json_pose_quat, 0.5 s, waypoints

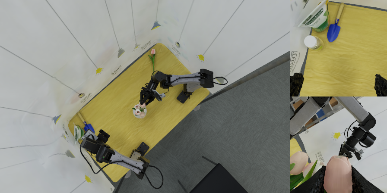R 178 20 367, -21 97 8, 48 3 88, 33. L 271 359 318, 45 1 -89, 1 -100 0, 94. Camera 65 137 1533, 11 -14 -98, -78 -62 0
{"right": {"position": [0.178, 0.020, 0.367], "rotation": [0.255, -0.093, -0.670, -0.691], "gripper": 0.033}, "left": {"position": [0.271, 0.359, 0.318], "rotation": [0.004, -0.972, -0.007, -0.234], "gripper": 0.094}}

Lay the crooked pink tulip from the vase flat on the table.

{"right": {"position": [0.163, -0.011, 0.568], "rotation": [0.278, -0.072, -0.677, -0.678], "gripper": 0.028}}
